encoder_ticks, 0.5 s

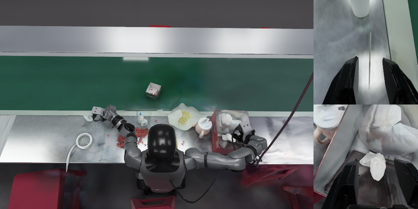R joints -60 -122 100 23 88 -4 64, 178 -418 174, 57 22 -79, 35 -93 -1, 44. L joints -68 23 71 41 -1 49 57, 316 399 23, 6 54 -84, 99 -12 -1, 29. Camera -183 35 1167, 47 0 -88, 2 -100 1
1368,654,3185,2311,3050,1999,2778,44,1272,2310,2860,2510,2042,2602,2697,29

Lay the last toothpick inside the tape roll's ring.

1368,654,3185,2311,3050,1999,2778,45,1289,2314,2862,2555,2042,2558,2681,18
